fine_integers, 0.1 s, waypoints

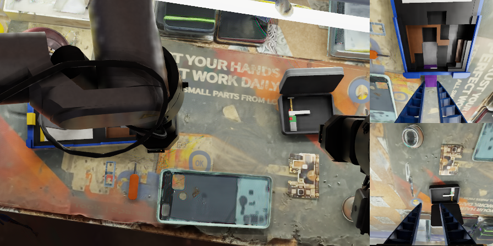R 368 -215 88, 26 3 -97, -11 99 0, 33. L 362 35 19, 1 -8 -100, 98 20 -1, 20. Camera 206 -12 789, 19 3 -98, 14 -99 0
36822,-21454,8798,-1522,28733,242,3317,36190,3478,1892,19484,23927,-882,1954

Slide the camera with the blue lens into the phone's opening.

36839,-21477,8855,-1476,28698,335,3424,36032,3913,1895,19514,23911,-886,736
